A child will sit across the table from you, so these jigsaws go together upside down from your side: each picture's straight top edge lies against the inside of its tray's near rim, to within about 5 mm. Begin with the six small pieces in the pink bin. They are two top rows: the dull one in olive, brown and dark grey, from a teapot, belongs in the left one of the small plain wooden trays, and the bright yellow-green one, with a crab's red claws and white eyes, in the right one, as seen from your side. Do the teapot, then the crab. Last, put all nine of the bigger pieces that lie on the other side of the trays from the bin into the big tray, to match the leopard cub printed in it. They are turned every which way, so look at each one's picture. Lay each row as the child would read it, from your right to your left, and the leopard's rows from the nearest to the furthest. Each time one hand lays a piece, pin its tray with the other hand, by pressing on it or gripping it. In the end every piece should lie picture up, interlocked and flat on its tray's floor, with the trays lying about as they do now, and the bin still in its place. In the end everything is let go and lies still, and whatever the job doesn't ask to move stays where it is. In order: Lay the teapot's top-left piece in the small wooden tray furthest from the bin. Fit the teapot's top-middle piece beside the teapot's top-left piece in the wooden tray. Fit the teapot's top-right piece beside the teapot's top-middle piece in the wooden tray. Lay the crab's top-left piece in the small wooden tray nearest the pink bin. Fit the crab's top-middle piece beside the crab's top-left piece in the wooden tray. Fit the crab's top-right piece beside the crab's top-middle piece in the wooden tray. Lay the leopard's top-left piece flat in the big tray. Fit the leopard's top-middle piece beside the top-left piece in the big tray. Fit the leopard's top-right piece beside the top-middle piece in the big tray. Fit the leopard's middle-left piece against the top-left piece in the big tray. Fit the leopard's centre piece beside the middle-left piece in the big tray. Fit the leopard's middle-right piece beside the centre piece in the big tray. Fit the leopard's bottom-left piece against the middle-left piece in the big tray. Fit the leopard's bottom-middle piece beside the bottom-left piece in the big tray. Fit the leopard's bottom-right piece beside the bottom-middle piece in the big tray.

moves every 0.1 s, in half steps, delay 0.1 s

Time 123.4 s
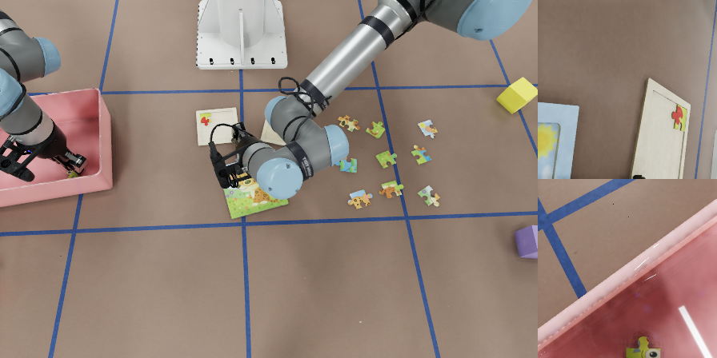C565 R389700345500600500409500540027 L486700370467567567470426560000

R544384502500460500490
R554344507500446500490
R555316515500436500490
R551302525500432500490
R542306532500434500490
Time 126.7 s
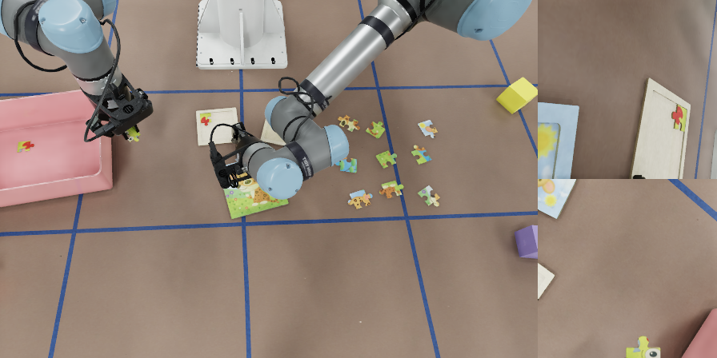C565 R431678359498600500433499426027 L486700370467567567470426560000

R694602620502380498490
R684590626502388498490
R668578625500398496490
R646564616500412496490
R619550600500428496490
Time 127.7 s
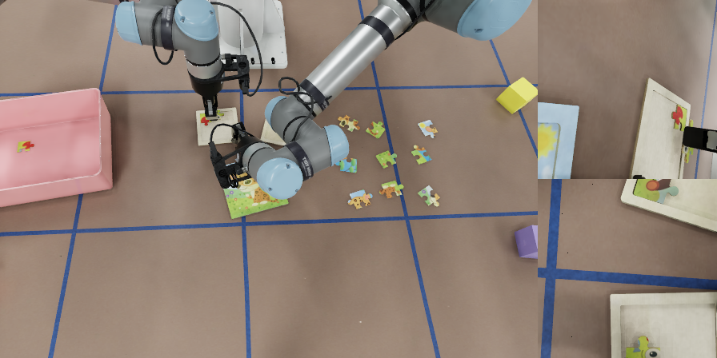C565 R471698387500600500513500401027 L486700370467567567470426560000

R504502504
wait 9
R500504498
R500514500
R500520500
R500518500
R500512500
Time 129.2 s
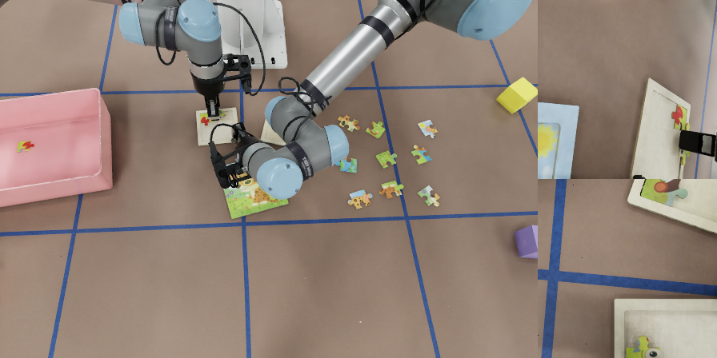C565 R472699388500600500514500401027 L486700370467567567470426560000

R500508500
R500504500
hold
hold
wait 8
R500500500500500500514
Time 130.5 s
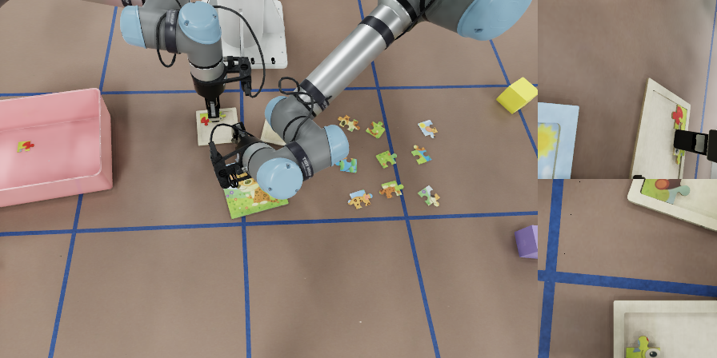C565 R472700388500600500514500401027 L486700370467567567470426560000

R500500500500500500513
R500500500500500500513
R500500500500500500513
R500500500500500500513
hold
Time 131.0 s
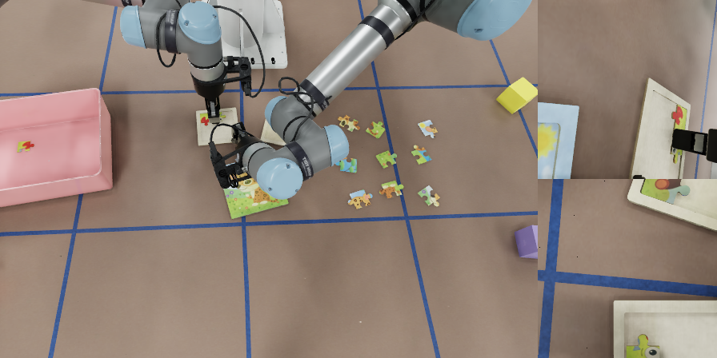C565 R472700388500600500514500401040 L486700370467567567470426560000

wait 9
R502466500
R502404500
R500370500
R502384498
R500414498
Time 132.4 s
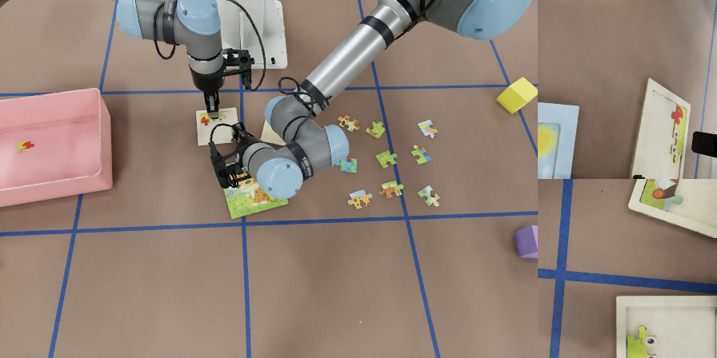C565 R472693388499600500514500401040 L486700370467567567470426560000

R500450498
R502472498
R502486498
R502490500
R502494500
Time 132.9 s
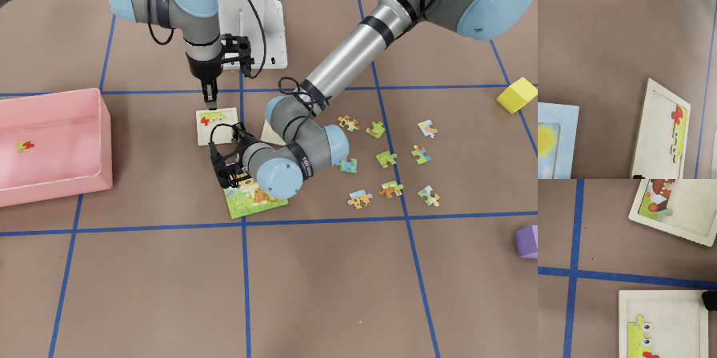C565 R472685388499600500514500401040 L486700370467567567470426560000

hold
hold
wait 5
R481502485
R431496448500498504500
R351484396500496508500
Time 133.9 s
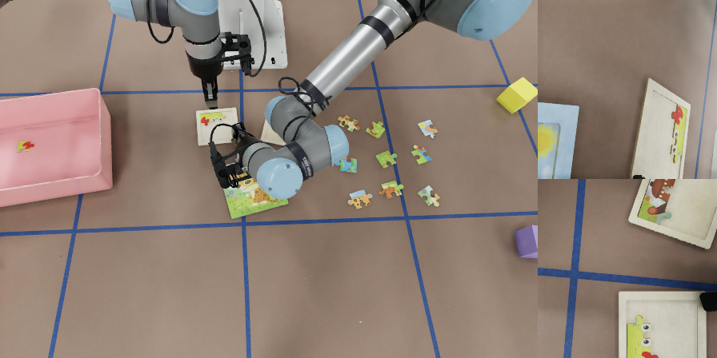C565 R472684387500600500514500401040 L486700370467567567470426560000

R259462350499494510500
R286464369500496508500
R221438354500496508500
R287448395500498506500
R221418388502498506500
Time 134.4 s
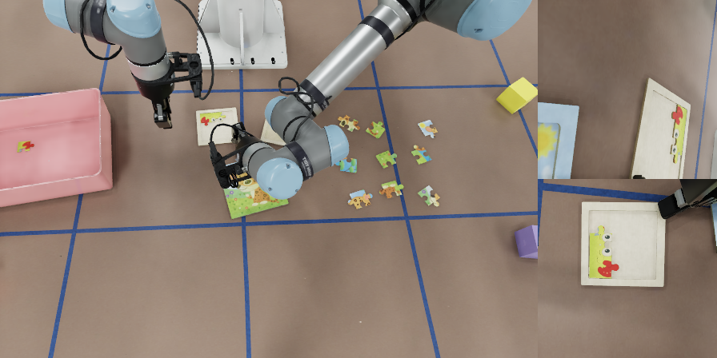C565 R442680369496600500516500401040 L486700370467567567470426560000

R284432421
R222400424
R284420449
R234388462502498498500
R297412480
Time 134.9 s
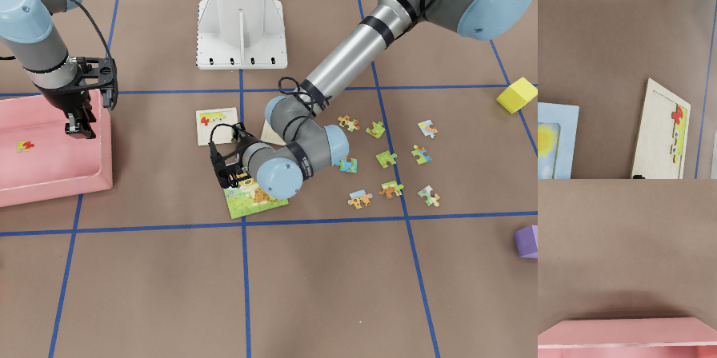C565 R405668355493600500517502401040 L486700370467567567470426560000

R260386498502500494500
R251370521500500492500
R300392526500500492500
R308388542498500492500
R339400552499500490500
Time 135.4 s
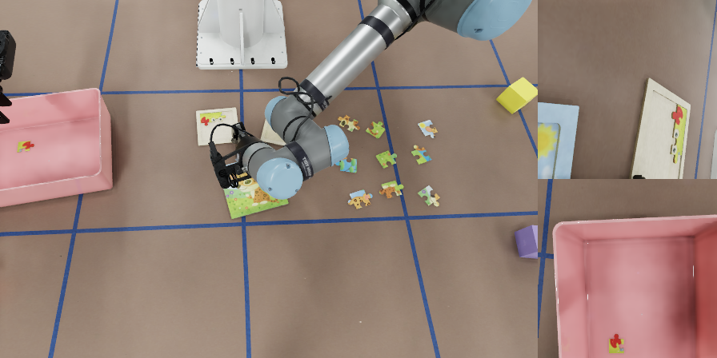C565 R370652354496600501518502402040 L486700370467567567470426560000

R373416548498500492500
R414440538498500494500
R451464526
R475480515
R488490507
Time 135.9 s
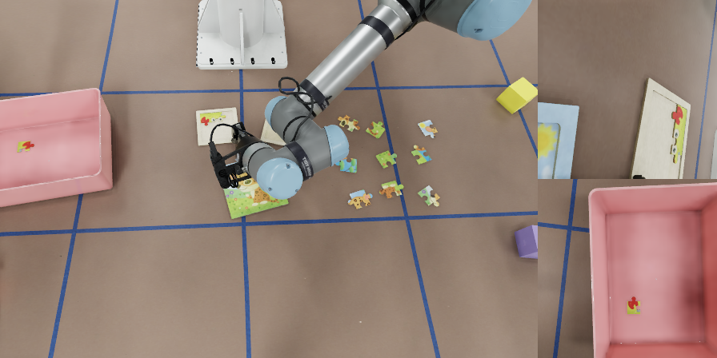C565 R353641360499600500518500402040 L486700370467567567470426560000

R494494504
R498496502
hold
hold
hold
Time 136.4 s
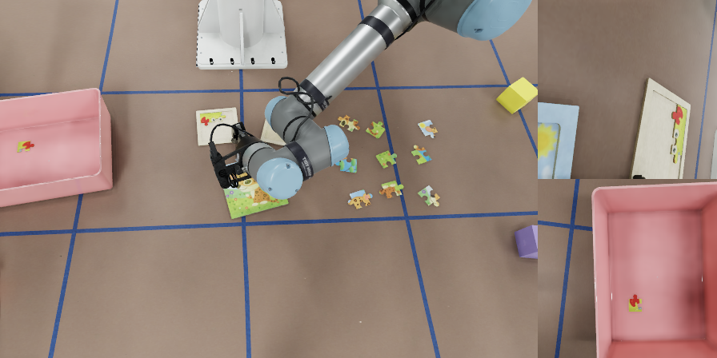C565 R351640361500600500518500402040 L486700370467567567470426560000

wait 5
R500510496
R501536490
R499574482
R497620474500500502500
R497662472
R495696476
R495720486
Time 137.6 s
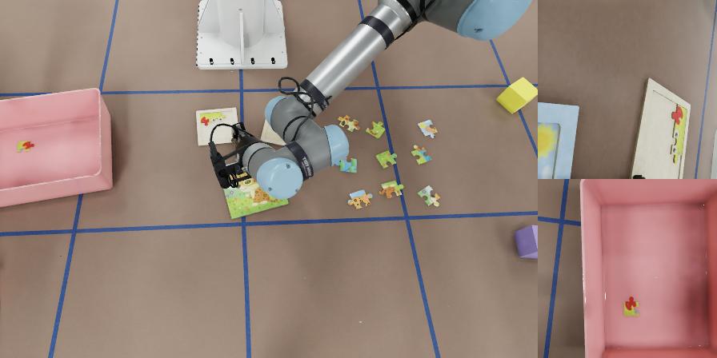C565 R352652358499600500518500402040 L486700370467567567470426560000

R490730499
R487724513
R485706523
R484674529500502498500
R487630527
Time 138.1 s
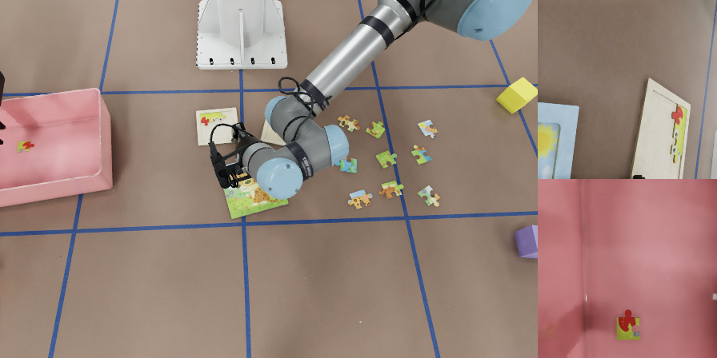C565 R351685358499600500518500402040 L486700370467567567470426560000

R491584520
R493550512
R496526506
R498512504
R498506502
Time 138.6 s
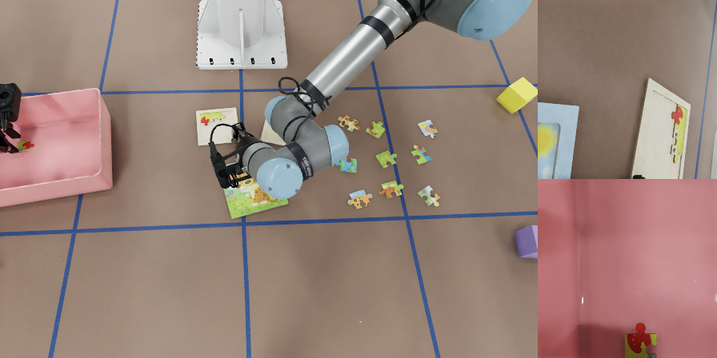C565 R349698361500600500517500402040 L486700370467567567470426560000

hold
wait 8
R504506500
R514516503
R518520503
R518520503
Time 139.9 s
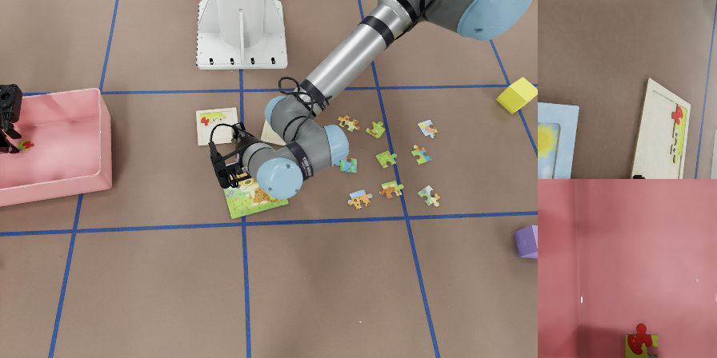C565 R349699361500600500517500401040 L486700370467567567470426560000

R514514501
R510508501
R506504500
R504502500
hold
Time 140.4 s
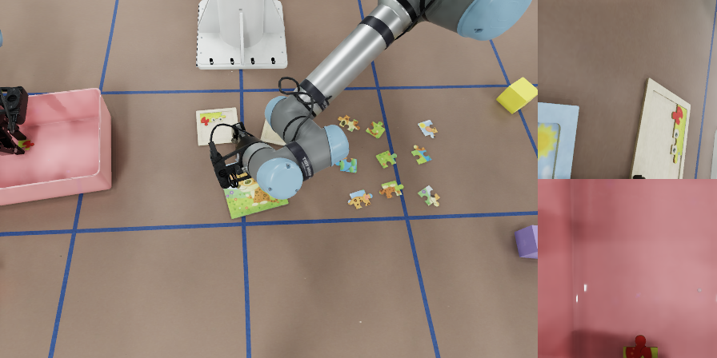C565 R351701361500600500517500401040 L486700370467567567470426560000

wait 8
R500472498
R500418498
R500390500
R500402502
R500430502
R500458502
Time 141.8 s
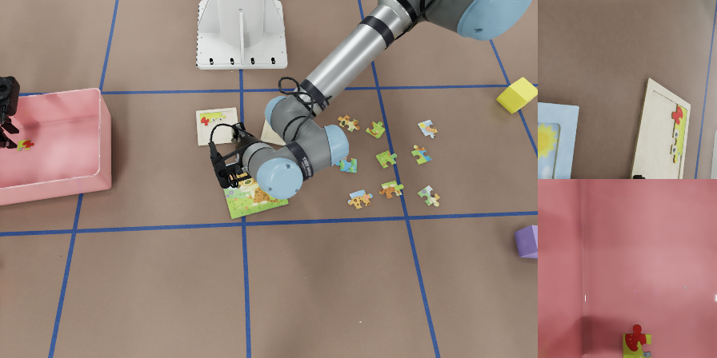C565 R351691361500600500517500401040 L486700370467567567470426560000

R500478502
R500490502
R500494502
hold
hold
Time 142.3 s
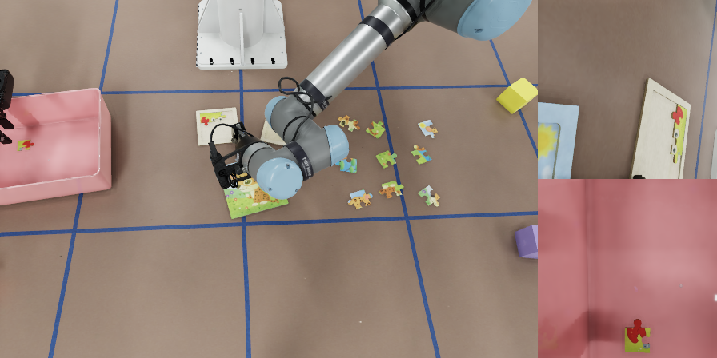C565 R351687361500600500517500401040 L486700370467567567470426560000

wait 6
R500490498500508500500
R500460496500528500500
R500422496500554500500
R500386498500576500500
R500370502500584500500
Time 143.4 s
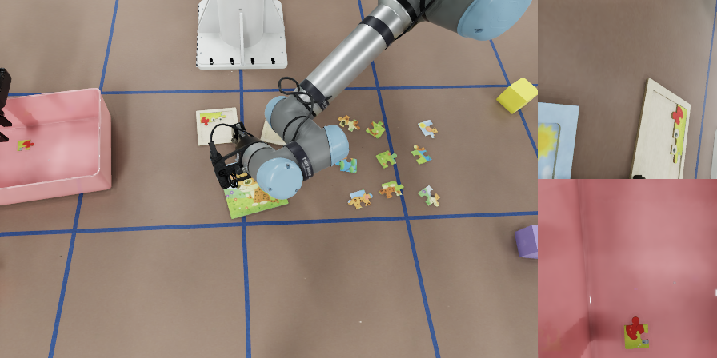C565 R351683361500600500507500400040 L486700370467567567470426560000

R500384504500576500500
R500416504500554500500
R500446504500534500500
R500470502500518500500
R500484502500510500500
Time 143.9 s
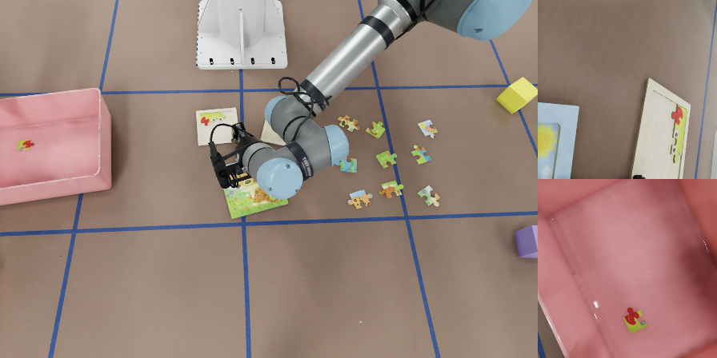C565 R351669361500600500475500403040 L486700370467567567470426560000

R500492500
R500496500
hold
hold
hold
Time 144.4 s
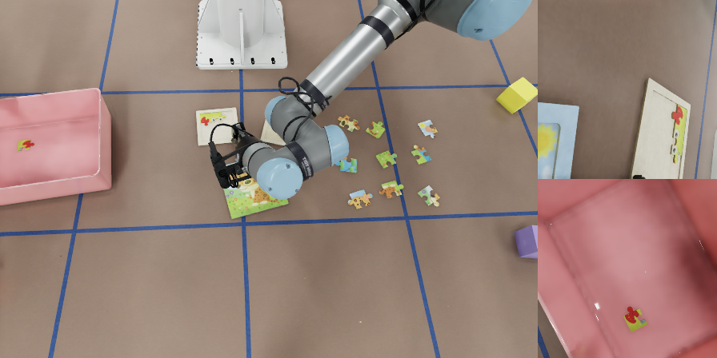C565 R351667361500600500471500404040 L486700370467567567470426560000

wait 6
R500502500500508500500
R500502502500518500500
R502504502500532500500
R502506502500544500500
R502506502500556500500
R502508502500566500500
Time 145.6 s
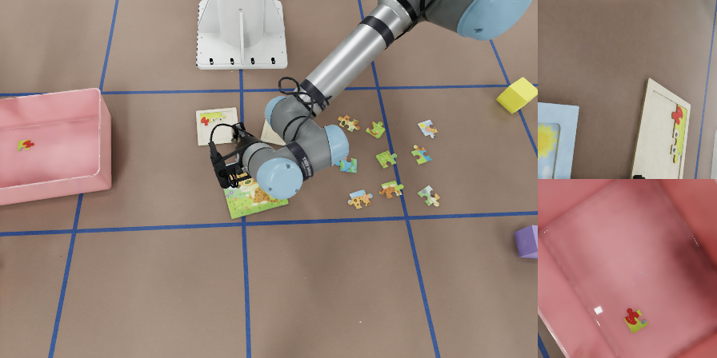C565 R352667362500600500460500408040 L486700370467567567470426560000

R502508504500574500500
R504508504500580500500
R504508504500584500500
R504508504500586502500
R504508504500586502500
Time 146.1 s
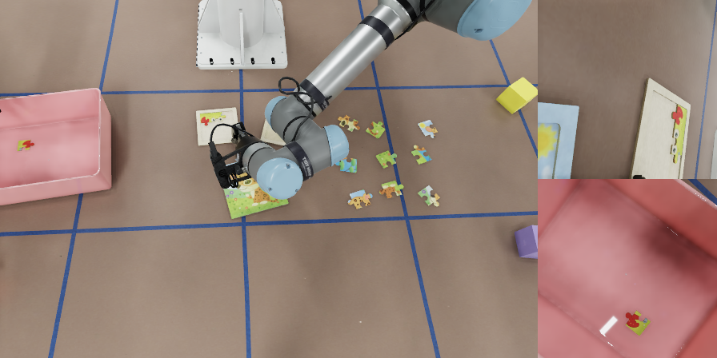C565 R352668362500600500429500429040 L486700370467567567470426560000

R502508504500584502500
R502508504500578500500
R502508502500572500500
R502506502500562500500
R502506502500552500500
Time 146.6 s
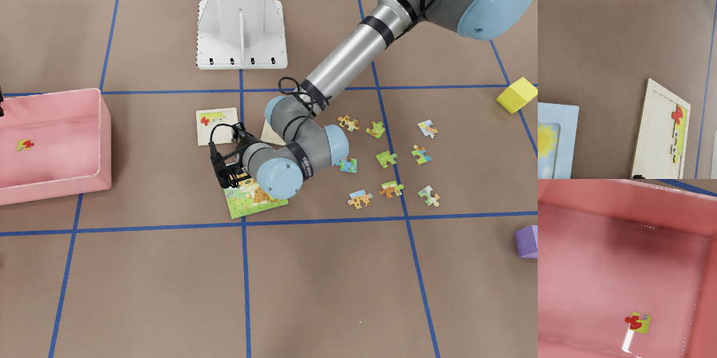C565 R353669363500600500407500464040 L486700370467567567470426560000

R502504502500538500500
R500502502500524500500
R500502500500514500500
R500502500500508500500
hold
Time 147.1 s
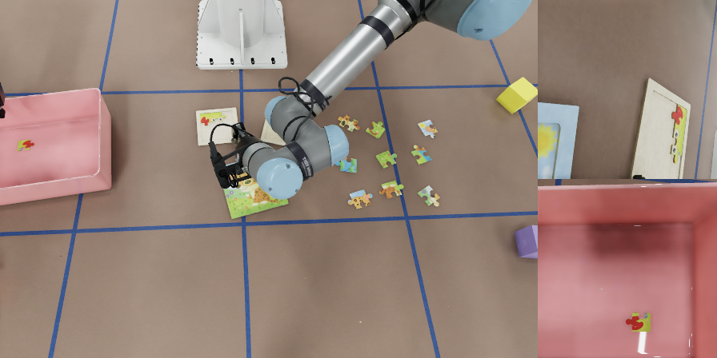C565 R353670363500600500402500482040 L486700370467567567470426560000

hold
hold
hold
hold
hold
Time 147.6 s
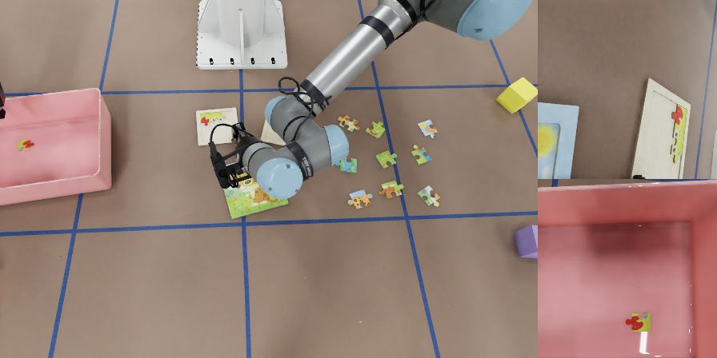C565 R353670363500600500401500484040 L486700370467567567470426560000

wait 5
R500498500500500500510
R500498500500500500510
R500498500500500500510
R500498500500500500510
hold
hold
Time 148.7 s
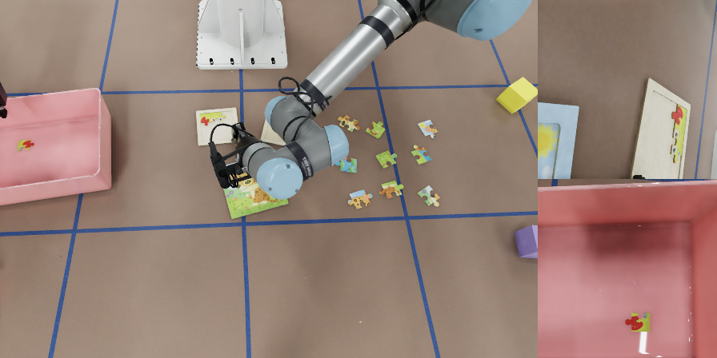C565 R353670363500600500401500484050 L486700370467567567470426560000

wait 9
R498518500
R498562500
R498618502
R498664508
R497682516
R497660518
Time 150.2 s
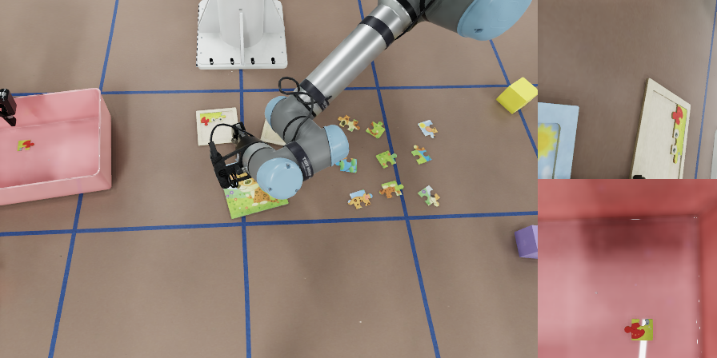C565 R353681363500600500401500484050 L486700370467567567470426560000

R497616516
R497572512
R500538506
R500520504
R500510502
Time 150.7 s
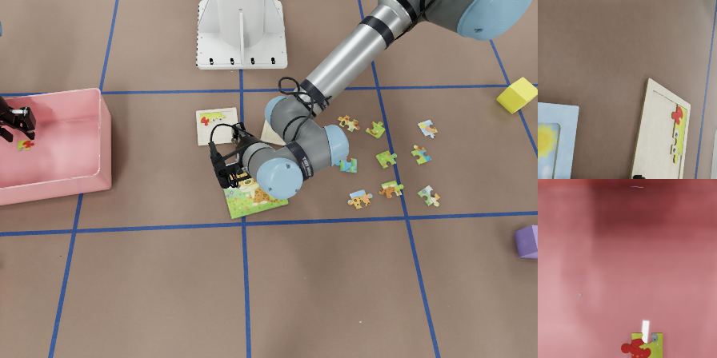C565 R353698365500600500401500484050 L486700370467567567470426560000

R500504500
hold
hold
hold
hold
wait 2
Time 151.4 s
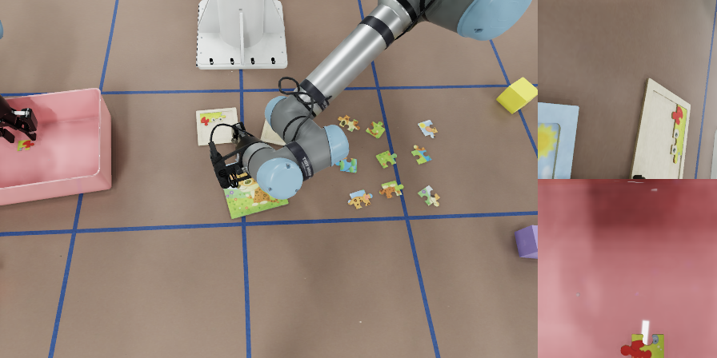C565 R353699365500600500401500484050 L486700370467567567470426560000

hold
hold
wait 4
R500508496
R501518488
R503524482
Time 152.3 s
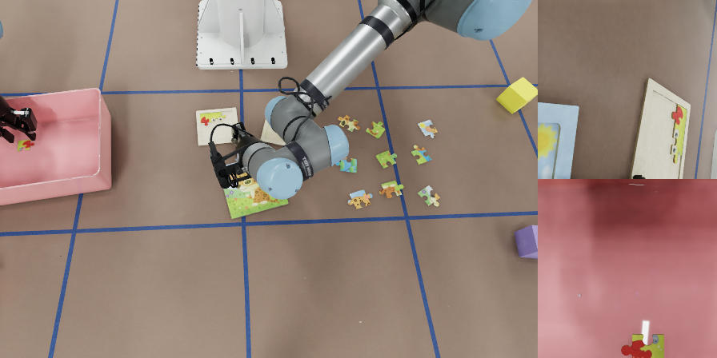C565 R353698365500600500401500484050 L486700370467567567470426560000

R503520484
R503514488
R500508492
R500506496
R500504498
